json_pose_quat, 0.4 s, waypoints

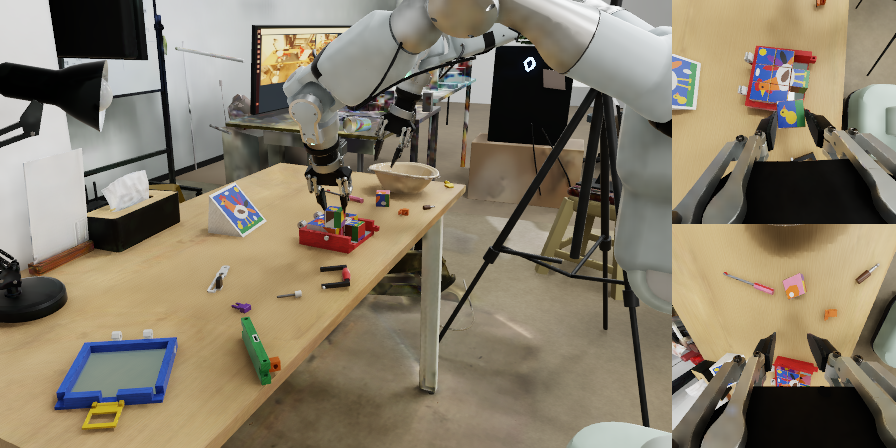R 619 -259 141, 29 8 -95, -96 3 -29, 47. L 613 63 105, 8 -46 -88, -99 -17 0, 38. Camera 121 1120 484, 40 -86 -33, -91 -42 0
{"right": {"position": [0.619, -0.259, 0.141], "rotation": [0.135, -0.692, 0.705, -0.073], "gripper": 0.047}, "left": {"position": [0.613, 0.063, 0.105], "rotation": [0.157, 0.742, -0.625, 0.184], "gripper": 0.038}}

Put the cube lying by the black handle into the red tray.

{"right": {"position": [0.620, -0.258, 0.141]}, "left": {"position": [0.608, 0.044, 0.102], "rotation": [0.170, 0.705, -0.664, 0.182], "gripper": 0.027}}
